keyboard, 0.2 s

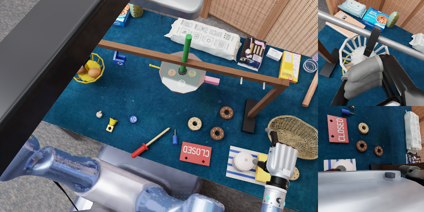R 348 858 169, -32 77 56, 31 -47 83, 99, tips -22 47 137, -29 165 135, -29 83 76, -47 87 73, -63 88 64. L -297 803 500, 11 72 68, 97 -21 7, 31, tips 32 83 134, 38 134 132, 36 85 76, 53 87 71, 70 91 66. Camera 1083, 0 94 35, 100 0 0

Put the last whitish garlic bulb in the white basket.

L> a5 r14 s10 z8
